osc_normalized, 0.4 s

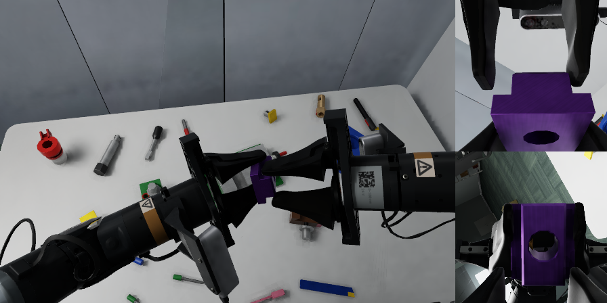R 172 -35 383, 31 86 -39, -49 -21 -85, 40. L 205 -19 356, 33 -94 2, -49 -19 -85, 43. Camera 10 48 710, 55 -8 -83, -14 -99 0

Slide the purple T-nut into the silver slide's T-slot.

[0.024, 0.040, -0.043, 0.000, 0.000, 0.000, 0.21, 0.000, 0.000, 0.000, 0.000, 0.000, 0.000, 1.00]
